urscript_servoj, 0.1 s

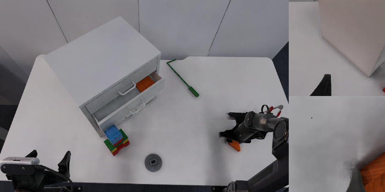R joints -20 105 -39 -5 28 -12, 229 -394 20, -4 0 -100, -5 -100 0, 49. L joints 1 1 -28 -4 62 3, 113 295 293, 86 -4 -51, -4 -100 1, 99. Camera -11 6 892, 48 0 -88, -1 -100 -1
servoj([-0.3450, 1.8301, -0.6726, -0.0869, 0.4803, -0.2172]) # right
rq_move(129) # right
servoj([0.0122, 0.0097, -0.4882, -0.0720, 1.0797, 0.0474]) # left
rq_move(0) # left

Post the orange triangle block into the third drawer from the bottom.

servoj([-0.3454, 1.8157, -0.6615, -0.0862, 0.4863, -0.2179]) # right
rq_move(158) # right
